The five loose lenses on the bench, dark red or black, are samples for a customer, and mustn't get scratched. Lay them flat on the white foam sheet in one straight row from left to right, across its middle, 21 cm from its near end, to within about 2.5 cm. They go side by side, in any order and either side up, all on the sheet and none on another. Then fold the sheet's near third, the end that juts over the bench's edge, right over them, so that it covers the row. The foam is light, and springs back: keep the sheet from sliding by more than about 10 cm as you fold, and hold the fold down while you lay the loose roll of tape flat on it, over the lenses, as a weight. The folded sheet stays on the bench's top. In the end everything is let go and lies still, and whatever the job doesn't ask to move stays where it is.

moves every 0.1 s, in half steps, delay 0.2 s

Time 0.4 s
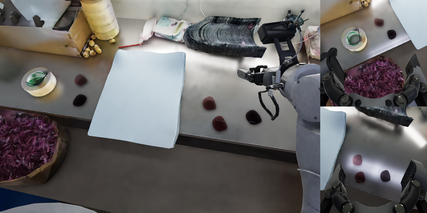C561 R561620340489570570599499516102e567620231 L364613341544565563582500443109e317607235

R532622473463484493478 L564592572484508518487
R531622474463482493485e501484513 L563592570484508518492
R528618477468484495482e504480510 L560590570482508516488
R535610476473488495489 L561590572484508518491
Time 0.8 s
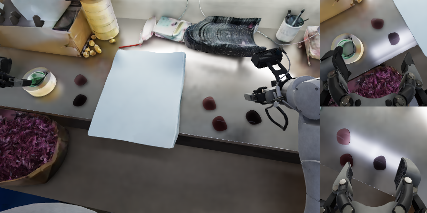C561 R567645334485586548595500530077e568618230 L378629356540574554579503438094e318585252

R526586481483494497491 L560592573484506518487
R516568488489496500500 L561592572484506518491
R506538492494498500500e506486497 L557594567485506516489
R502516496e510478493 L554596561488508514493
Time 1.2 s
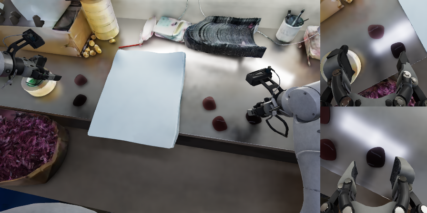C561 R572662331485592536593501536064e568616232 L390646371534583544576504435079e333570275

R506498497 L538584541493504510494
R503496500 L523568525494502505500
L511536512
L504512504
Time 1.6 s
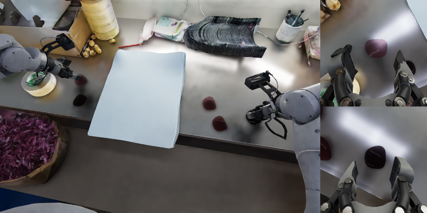C561 R573664330485593535594502535064e569615231 L398662380529588537573505432071e348572290

hold
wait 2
R500520503
R501540507
R501548501
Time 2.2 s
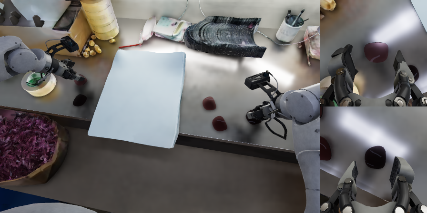C561 R573664331485592535594502535064e569615231 L399663381529588537573505431071e351573292

R499540499
R499528499e503494500
R499522499e504490499
R506506497499500499469
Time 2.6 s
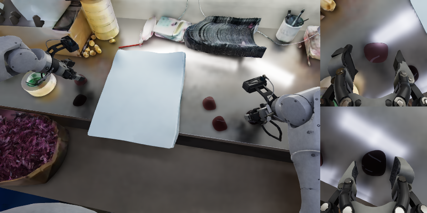C561 R572672331485592535593502536064e568616232 L399663381529588537573505431071e351573292

R504500496499500499470
R502502496497500500479
R500502497499500501488
R500502500500500500488
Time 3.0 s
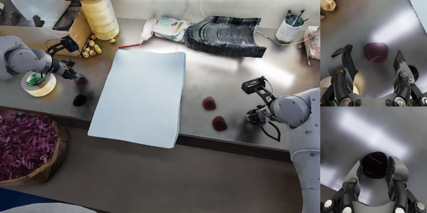C561 R573672331485593535594502535046e569615232 L399663381529588537573505431071e351573292

R499502499500500500488
R500504497
hold
hold
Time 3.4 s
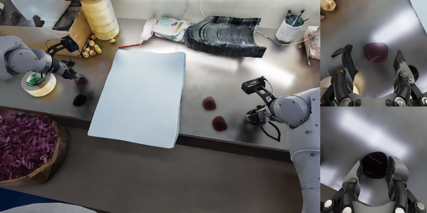C561 R573672331485593535594502535046e569615232 L399663381529588537573505431071e351573292

R486482502499496499490 L499520499500494500500
R473460506499492499490 L499540499500488500500
R431450523503488500490 L500548492499492501500
R403454533504484502490 L503542492
R378472537501482501490 L499530496
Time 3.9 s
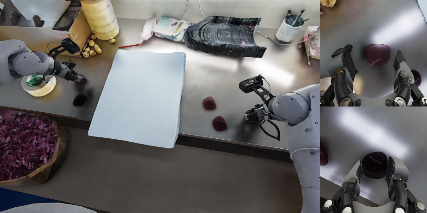C561 R569669331485593533592502538046e568614233 L398668381527588539576505435071e351575293

R376488537501482501490e483492543 L496522498
R370496536503480500490e478490547 L494510500501498501470
R374494535501482499490 L496502498500500500470
R373492536501482499490 L497500497499500501480
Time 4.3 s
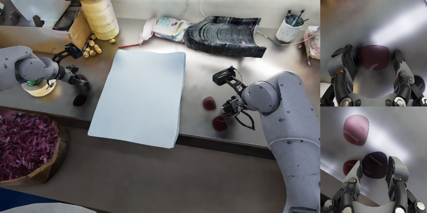C561 R544665338480593531587502549046e564615241 L399673381527588539577505436061e352577294

R371494535500482500490 L494502497499500501487e507490502
R371494535501482501490 L494502500499500501487
R373494536503482500490e451484562 L494502500500500503487
R373496536501482499490e447478563 L494502500
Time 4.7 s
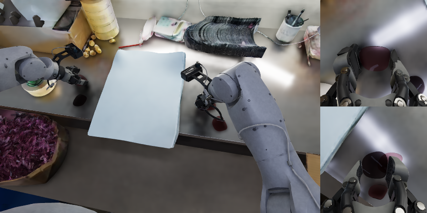C561 R519665345476593529581502559046e556614252 L399673380528588539576504435054e353577294

R374494535501482499490
R371492535501482501490
R371494535501482501490
R374496535500484500490
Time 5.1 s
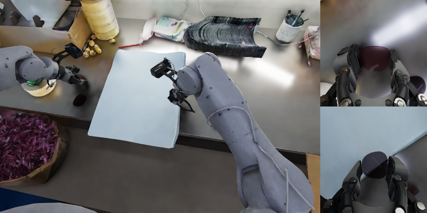C561 R498665350474593526574502567046e546613262 L399673381527588539576505436054e353576294

R376496534501484499490e408472553
R390506529503484500490e415474541
R409518525501486499490
R446526515500492500490
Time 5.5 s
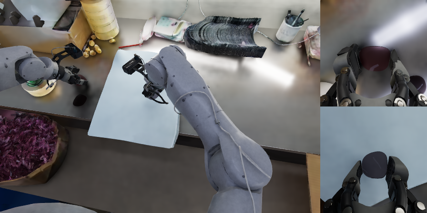C561 R471666358470593523565502576046e529610273 L399673380527588539577505436054e353576294

R469526507
R491516503
R497506500
hold
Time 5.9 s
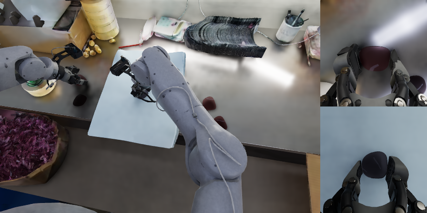C561 R464671359469593522562502578046e520610276 L399673380527588539577505436054e353576294

hold
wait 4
R499498501500498500514 L517478492500506500490
R499498501500498500511 L534454487500512500490
R514478498500506500509 L579446479501528499490
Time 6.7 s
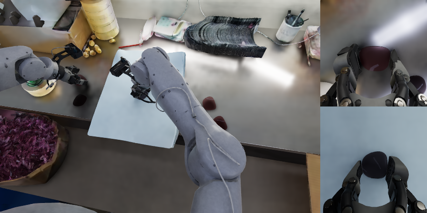C561 R464671359469593522562502579048e521610276 L399672379527589538576505435054e354575294

R530458494500512500500 L613454471503540497490
R571454488500522500500 L636474461503544497490
R602462484500530500500 L636484461503544497490
R627480480500534500500 L637490457501546499490
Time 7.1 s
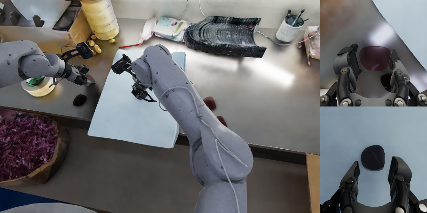C561 R470665358472593524568502573056e527609273 L418665373535589530558505419054e359572295

R628492476500536500500e597490451 L634494460501546499490
R631500474500536500500e590490447 L620504468501538499490
R635498475501536499500 L603516473501532499490
R633498475500536500505 L566524483501520499490
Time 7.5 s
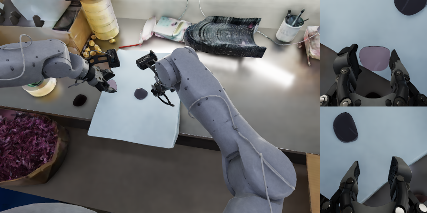C561 R494662354479593531585502553056e544608265 L444666363543589518530505405054e370572299

R628498473499536501505 L536528494501508499490
R624500475499536501505 L514514503
R620502476500534500500 L508500503
R594506481500526500500 L504496504
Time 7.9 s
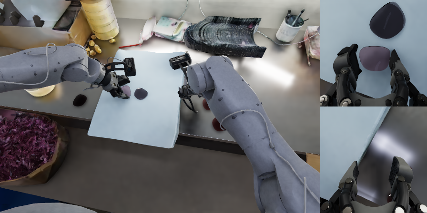C561 R520661350487593536595502530061e557607255 L452671361544589514520505402054e377576301

R568510485500520500500 L504496504
R531506493499510501500e512490486 L504496504
R510504496e504490496 L504496504
L504496502
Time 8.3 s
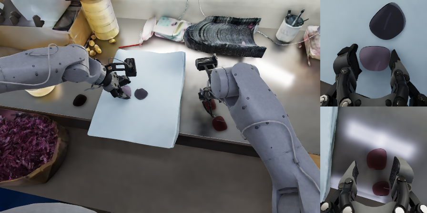C561 R533663347492593537599502516062e562607249 L452671361544589514521505402054e378576301

L504496502
L501496501
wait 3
R500518500 L500498500501500499514
R503538500 L500498500501500499511
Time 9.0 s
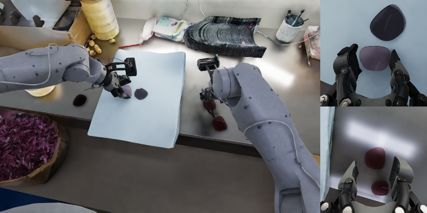C561 R534663347492593537599502516062e562606248 L453671361544588514521505402054e378576301

R502550496 L485480498499492499508
R500550497 L473462498500484500500
R497536497 L441456495500464500500
R499524496 L414462487500448500500
